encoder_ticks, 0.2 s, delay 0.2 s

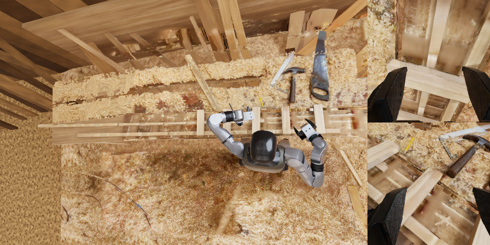R joints 30 -33 -44 -58 31 47 54, 176 -179 179, 68 52 -53, 64 -76 8, 66. L joints -105 67 -103 -34 -89 71 0, 191 157 100, 2 8 -100, -97 -25 -4, 58. Camera 5 4 1690, 9 30 -95, 10 -95 -30
2391,1676,1544,1386,2395,2588,2658,66,851,2808,873,1666,1041,2854,2046,58

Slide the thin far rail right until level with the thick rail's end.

2455,1501,1640,1372,2536,2516,2434,61,828,2930,863,1605,1152,2824,1948,58
